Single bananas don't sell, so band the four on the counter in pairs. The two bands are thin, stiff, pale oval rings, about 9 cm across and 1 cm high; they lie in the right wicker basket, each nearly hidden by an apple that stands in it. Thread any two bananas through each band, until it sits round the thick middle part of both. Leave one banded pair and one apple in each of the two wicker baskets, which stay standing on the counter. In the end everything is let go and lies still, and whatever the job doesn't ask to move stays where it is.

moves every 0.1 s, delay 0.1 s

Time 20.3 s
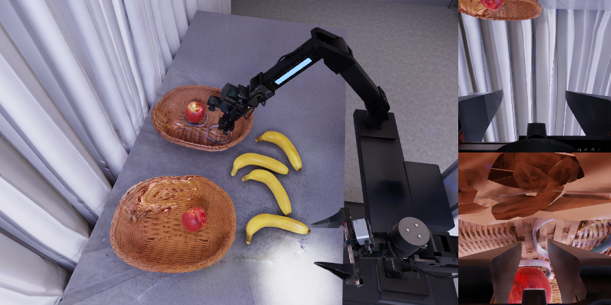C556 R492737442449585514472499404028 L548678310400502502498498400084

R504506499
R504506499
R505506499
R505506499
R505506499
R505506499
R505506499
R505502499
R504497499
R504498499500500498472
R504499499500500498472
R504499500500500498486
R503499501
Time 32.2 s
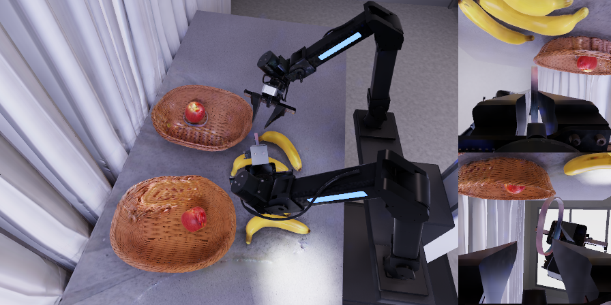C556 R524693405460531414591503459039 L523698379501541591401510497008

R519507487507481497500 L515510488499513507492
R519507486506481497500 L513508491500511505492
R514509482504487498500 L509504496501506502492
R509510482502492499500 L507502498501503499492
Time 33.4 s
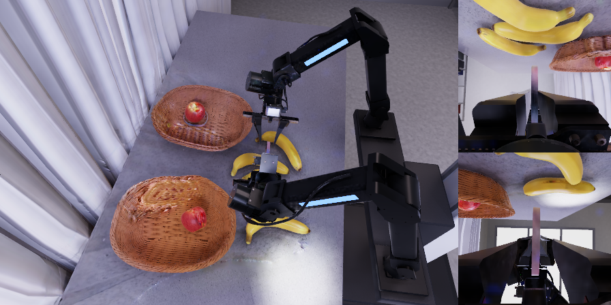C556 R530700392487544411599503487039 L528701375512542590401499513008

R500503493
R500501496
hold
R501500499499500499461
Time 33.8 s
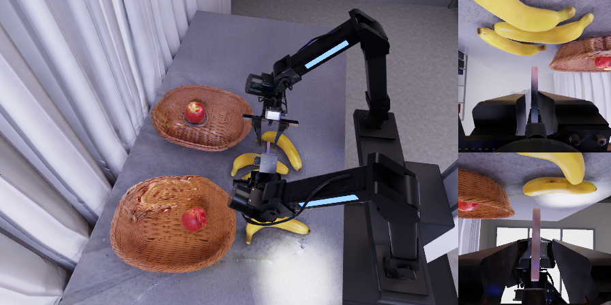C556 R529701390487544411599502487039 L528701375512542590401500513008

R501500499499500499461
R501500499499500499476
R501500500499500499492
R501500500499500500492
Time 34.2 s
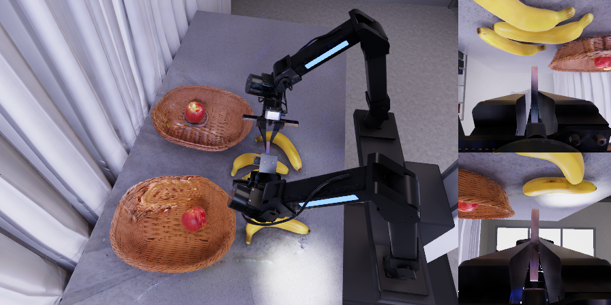C556 R530701390487543411599502486009 L528701375512542590401500513008

R501500499499499500492
hold
hold
hold
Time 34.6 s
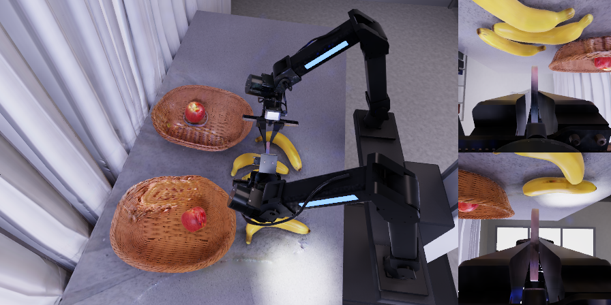C556 R529701390487543411599502487009 L528701374512542590401500513008

hold
L501499500500500500526
L501499500500500500526
L500500500499500500519
hold
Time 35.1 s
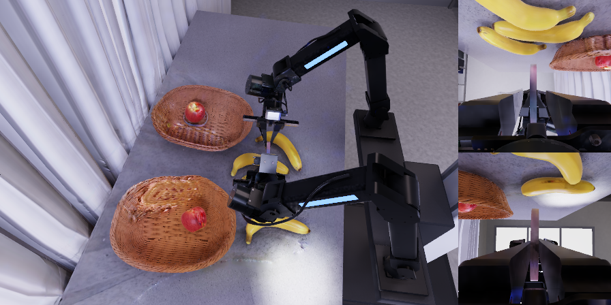C556 R530701390488543411599501487009 L528701375512542590401500513032

hold
hold
hold
L499496489
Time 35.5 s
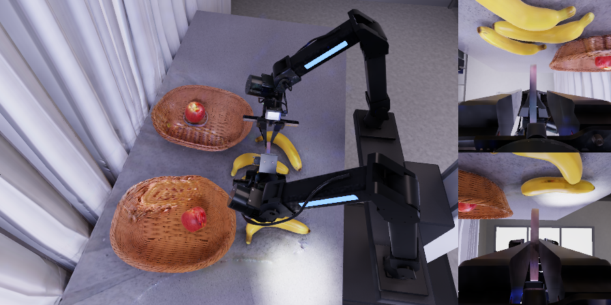C556 R530701390488543410599501487009 L528701375512542590401500513033

L497491479
R501503510500498500492 L502496476494499498500
R504508520500495500492 L509504480489499496500
R509514530501493499492 L512513491486499495500
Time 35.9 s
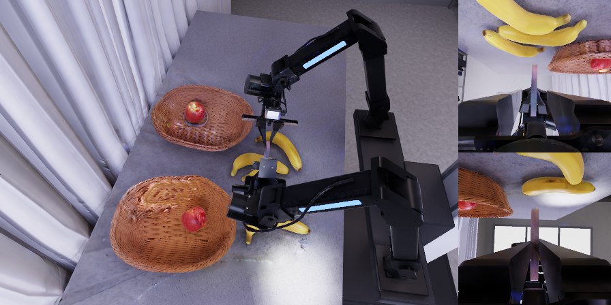C556 R529701392489542410599503489009 L528699368512546588401502512033

R512516533501491499492 L512517499486498495500
R513515532500490499492 L512519504487497495500
R514513529500491499492 L512521505484495495500
R514512526501491499492 L511523504482494495500
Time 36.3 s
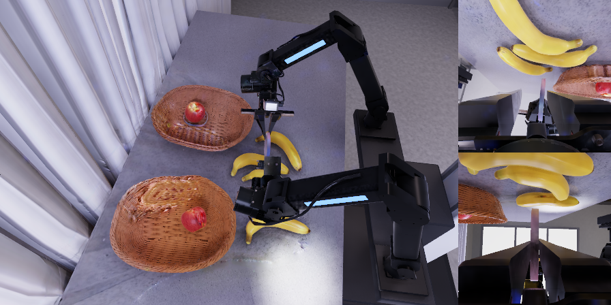C556 R531707404497542409600502498009 L533705368513561578401511509033

R511508515502494499492 L511523503481492496500
R509504505501496498492 L511523502481491497500
R506501500501498498492 L509521501481490499500
R506502500501498497492 L507519500482489501500
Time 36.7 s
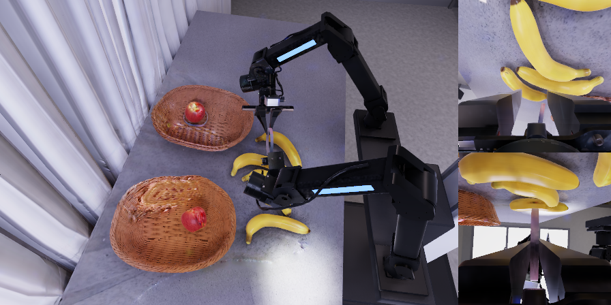C556 R533709410502542409600504503009 L539714369511578562401516497033

R505502500501499497492 L503512498489492501500
R505502500501499497492 L502510498490491502538
R504502500 L502510498490491503538
R503501500 L503509499490492503523
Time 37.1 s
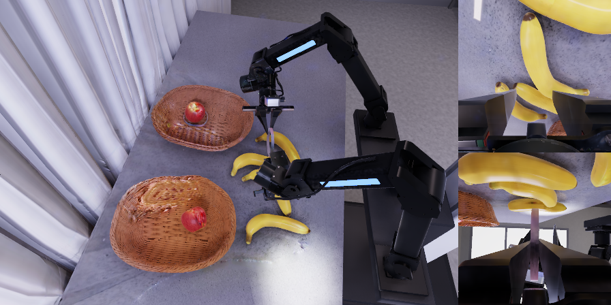C556 R533709410503543410600503504009 L541719369504587548402514484057

R502501500 L500507498491491504500
L500506498492491504500
L500506498492491504500
L499505498494493504500
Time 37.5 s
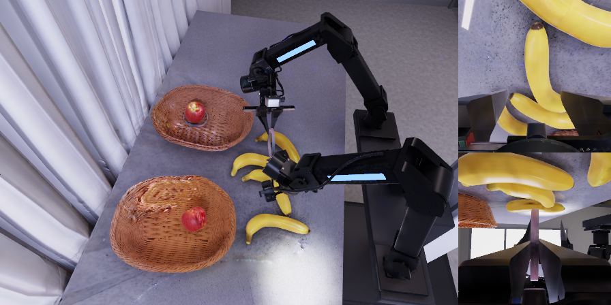C556 R534709410504543410600501505009 L543722368497593537404507473071

L499504499495493504500
L499504499494492504500
L499502500496495503500
L498500500499497502500
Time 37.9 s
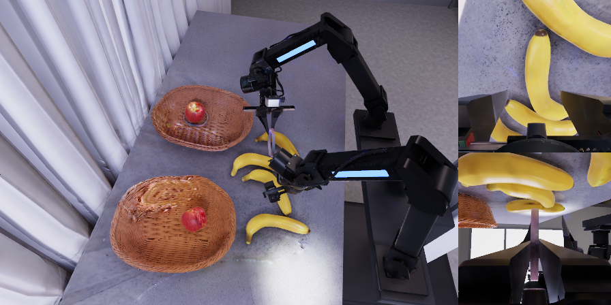C556 R534709410504543410600501505009 L544724367491595529406502466071

L497499500
L497500500
L497500500
L497500500
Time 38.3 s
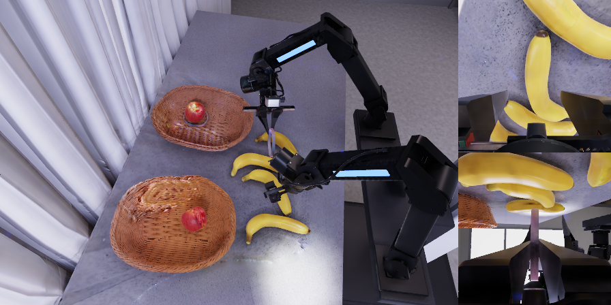C556 R534709410504543410600501505009 L544724367490595529407501464071

L498500500
hold
hold
hold
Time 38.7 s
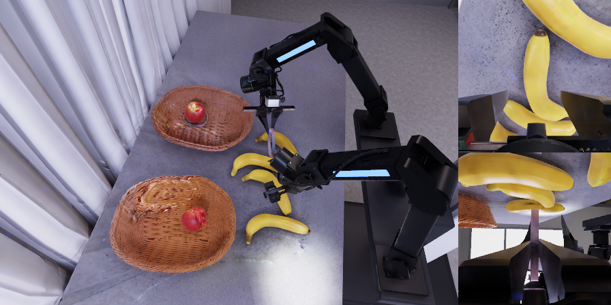C556 R534709410504543410600501505009 L544724367489595529407500464071

L499508502
L498516503
L498528506
L498534508
L498530508
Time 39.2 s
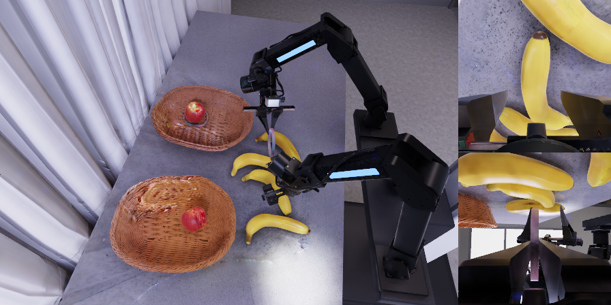C556 R534709410504543410600501505009 L543731368489595529407500463071

L497523507
L498512505
L500505502
L501502501500501500460
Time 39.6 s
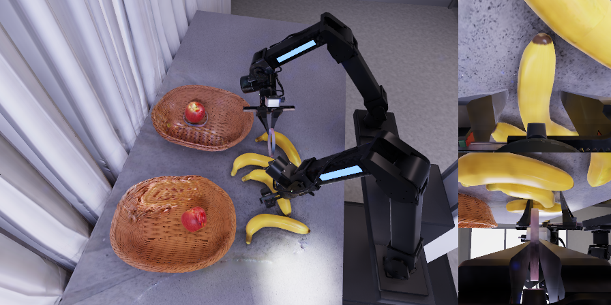C556 R534709410504543410600501505009 L542739370488595529407500463071

L501502501499501500460
L502502500499501500460
L502502500499500500461
L502501500500500500463
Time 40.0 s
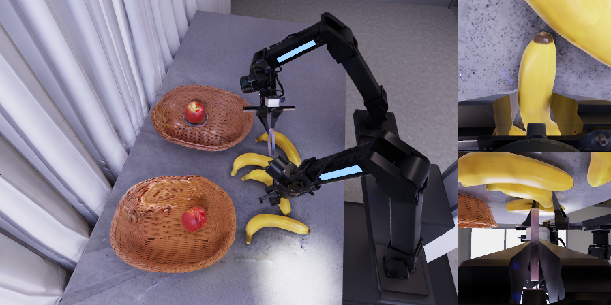C556 R534709410504543410600501505009 L542739370488595529407499464037

L502501500500501499463
L502501500500501499464
L502493500
L502486500
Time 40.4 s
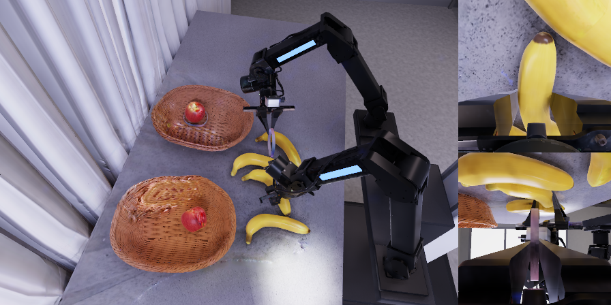C556 R534709410504543410600501505009 L542739370488595528407499464037

L501473500
L499462502
L499465502
L501475500
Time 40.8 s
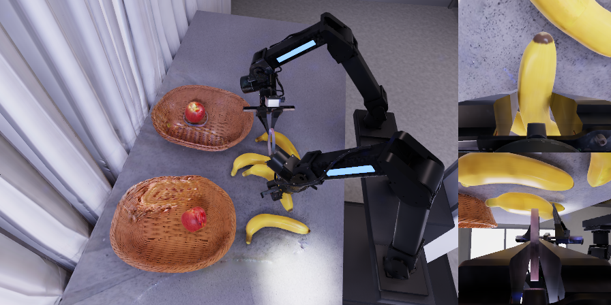C556 R534709410504543410600501505009 L542729370488595528407499464036

L501487499
L500494500
L499496501
L498496501
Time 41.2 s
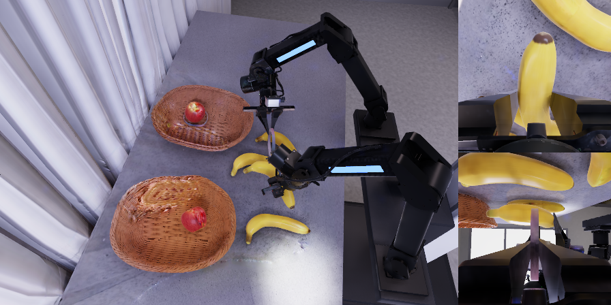C556 R534709410504543410600501505009 L543725370489596528407500464036

L498496501
L498496501
L498497501
L499498501
hold
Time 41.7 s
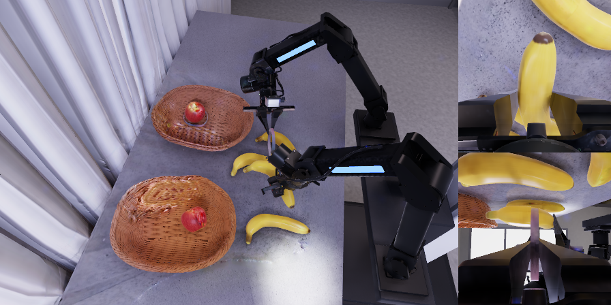C556 R534709410504543410600501505009 L542724370489595528407500464036

hold
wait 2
R492495497 L510502495500498500490
R483490493 L520503490500497500490
R479487484 L529504487500495500490
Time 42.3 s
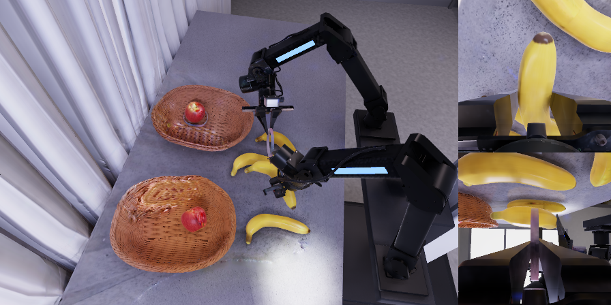C556 R532709409504543410600502505009 L545724369489595529407500464036

R480486478 L531504486500494501490
R479486475 L531504485500494501490
R484490483 L518502490500495501490
R490494478 L517502491500495501490
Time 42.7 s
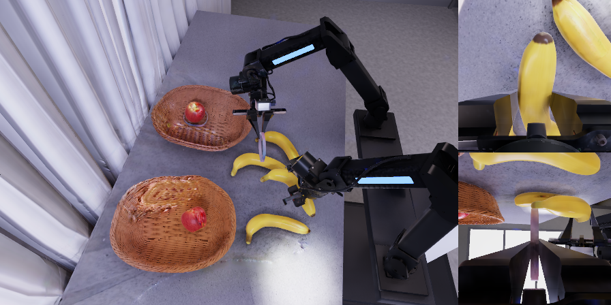C556 R525705401505544411600502506009 L557726363488595528409501459036

R492496470 L521503488500495502490
R491495463 L526504486499495501490
R495500464498501502492 L510502491499496501490
R499508467498502502492 L495501496500497501490
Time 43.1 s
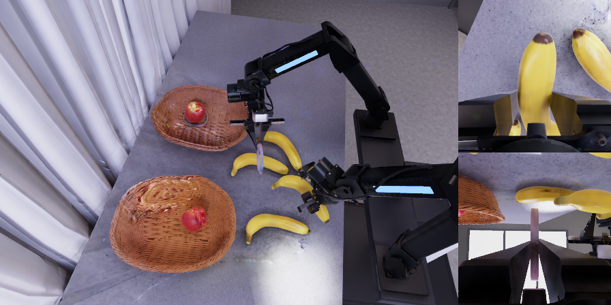C556 R524705390506545411600500506009 L566726359487595527411501455036

R500511470498502501492 L490501497
R503516476498501502492 L489502499500497501490
R507521482498501502492 L488502501500496501490
R508524486498501502492 L487502502500495501490
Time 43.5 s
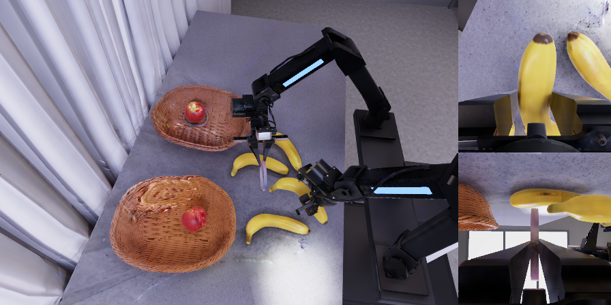C556 R527713379505544411600499506009 L563727358486595527413500452036

R506526489498501503492 L487505502500489501490
R506529490498501503492 L487508503500485501490
R504523493 L489507502499486501490
R499518496 L488504503500485501490
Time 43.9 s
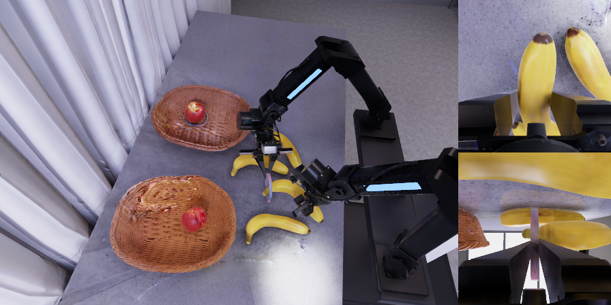C556 R532724376505544410600499505009 L560729359483595525419501441036

R496517498 L486502504500482501490
R497511499 L483502504500479501490
R497504500 L482502504499478501490
R497504501 L481503505499478501490
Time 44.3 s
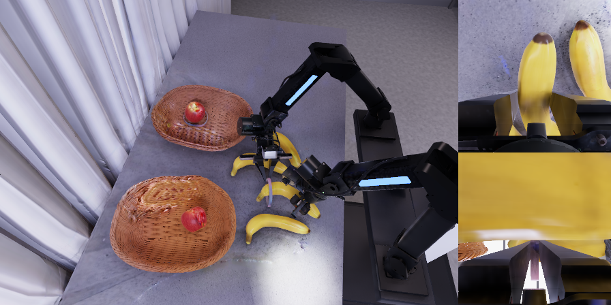C556 R532728375504541409600501505009 L555730361478595521433502425036

R497504501 L481503504499478501490
R497504501 L480505503499478501490
R497504501 L479505504498478501490
R498504501 L481507503498480501490
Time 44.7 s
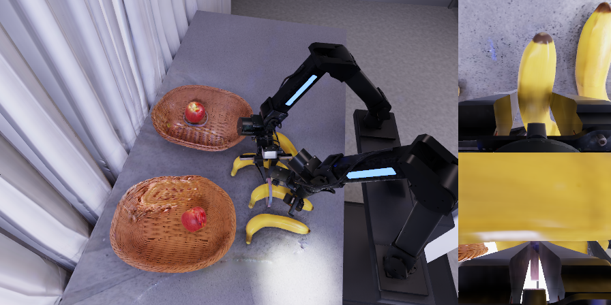C556 R531728375504541409600501505009 L547731364473595515455502411036

R499503501 L484507502498482501490
R499503501 L487507500498485501490
R499503501 L491504498498491501490
R499502501 L495506497498494501490
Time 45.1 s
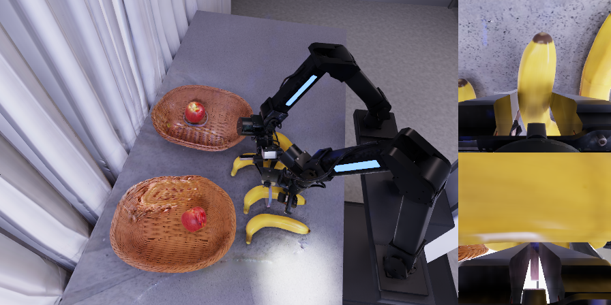C556 R531728375504541409600501505009 L542733366471595510473502404036

R499502501 L496509496498496501490
R499502501 L496510497498496501490
R500502501 L495508498498496502490
R500502501 L495508497498496502490
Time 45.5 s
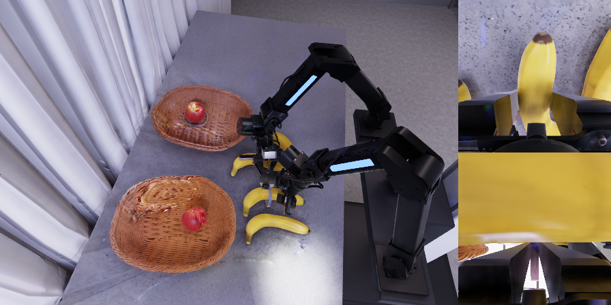C556 R531729375504541409600501505009 L541736366472596509477502403036

R499502501 L494508498498497502490
R500502501 L495505498498498502490
R500502501 L496502497498498502490
R500502501 L497501496498498502516
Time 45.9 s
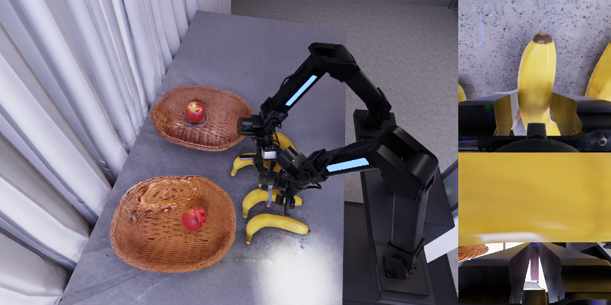C556 R531729375504541409600501505009 L541738367472596508478502402036

R500502501 L497502496498499502516
R499502501 L497502496498499502512
R499502501 L498502496498499502500
R500502501 L499502496
